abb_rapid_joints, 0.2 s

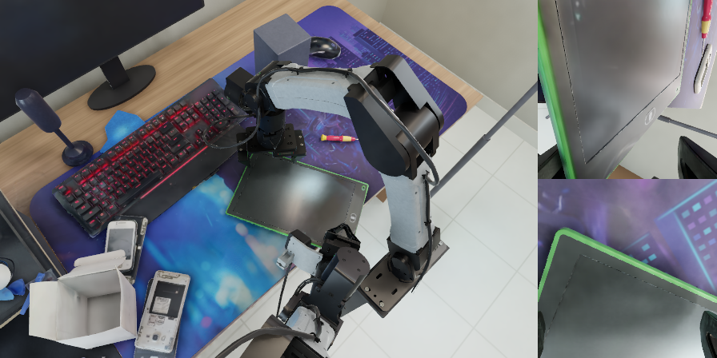R joints 6 116 82 -58 -2 41, 359 -184 31, -4 4 -100, -58 -82 0, 98. L joints -78 105 33 36 -13 -99, 123 -165 25, 39 -72 -57, 27 -51 82, 66. Camera 53 90 766, 33 -29 -90, -66 -75 0
T_ROB_R: MoveAbsJ [6.2,116.0,81.8,-58.1,-2.5,41.4], vmax, fine, tool0;
T_ROB_R: g_MoveTo 97.6;
T_ROB_L: MoveAbsJ [-78.2,104.6,32.7,36.0,-13.2,-99.4], vmax, fine, tool0;
T_ROB_L: g_MoveTo 65.7;

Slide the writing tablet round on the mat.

T_ROB_R: MoveAbsJ [1.1,112.0,79.2,-56.9,-0.6,51.9], vmax, fine, tool0;
T_ROB_R: g_MoveTo 98.2;
T_ROB_L: g_MoveTo 66.2;
